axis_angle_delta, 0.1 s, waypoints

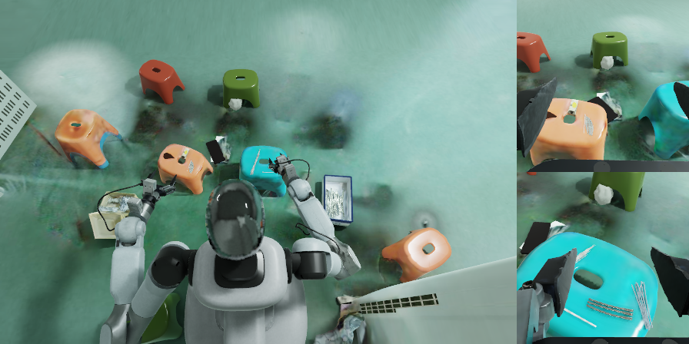R 598 -157 397, 85 29 -44, 37 -92 10, 60. L 418 337 577, 93 -25 -26, -25 -97 1, 92. Camera -157 -40 1678, 46 -2 -89, -2 -100 1

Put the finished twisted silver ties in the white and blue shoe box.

right position: 0.8 -1.1 -3.5; rotation: -0.46 0.34 0.82 31.2; gripper: 6.0
